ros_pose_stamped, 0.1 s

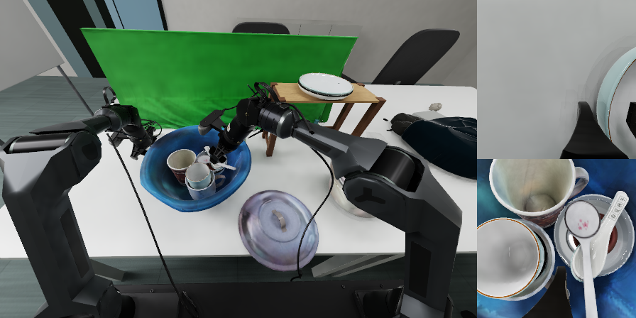R 390 90 147, 25 42 -87, 87 -49 1, 71. L 498 397 45, 28 10 -95, 94 -25 25, 38. Camera 6 43 527, 68 -3 -73, -1 -100 3
right_pose: {position: {x: 0.3899, y: 0.0901, z: 0.1473}, orientation: {x: -0.835, y: -0.490, z: -0.219, w: 0.123}}
right_gripper: {position: 0.0712}
left_pose: {position: {x: 0.4977, y: 0.3965, z: 0.0449}, orientation: {x: 0.776, y: 0.612, z: 0.143, w: 0.049}}
left_gripper: {position: 0.0376}

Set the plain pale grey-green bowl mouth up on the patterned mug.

right_pose: {position: {x: 0.3732, y: 0.0587, z: 0.1720}, orientation: {x: -0.839, y: -0.489, z: -0.209, w: 0.114}}
right_gripper: {position: 0.0998}
left_pose: {position: {x: 0.4978, y: 0.3974, z: 0.0401}, orientation: {x: 0.774, y: 0.614, z: 0.146, w: 0.045}}
left_gripper: {position: 0.0384}
